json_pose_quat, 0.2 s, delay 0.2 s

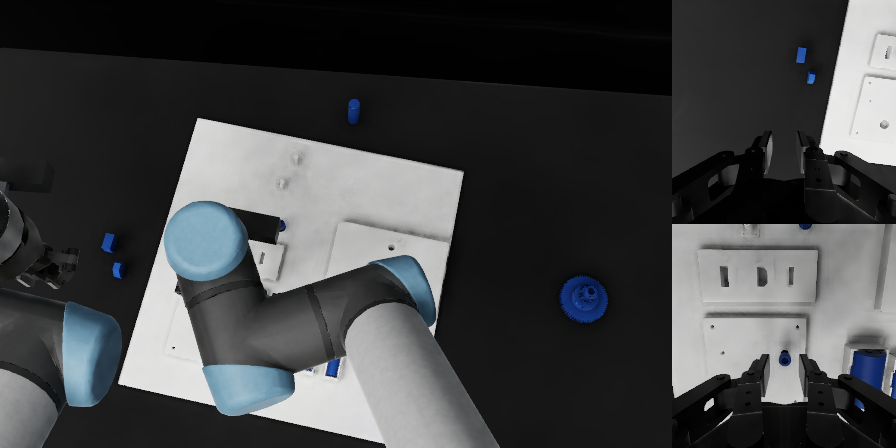R 473 97 59, 1 0 -100, -13 -99 0, 27. L 470 311 166, 0 0 -100, 0 -100 0, 24. Camera 248 -43 1069, 32 2 -95, 8 -100 0
{"right": {"position": [0.473, 0.097, 0.059], "rotation": [0.001, -0.998, 0.066, -0.003], "gripper": 0.027}, "left": {"position": [0.470, 0.311, 0.166], "rotation": [0.000, -1.000, 0.000, 0.001], "gripper": 0.024}}

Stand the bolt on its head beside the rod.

{"right": {"position": [0.473, 0.096, 0.047], "rotation": [0.001, -0.998, 0.066, -0.002]}}
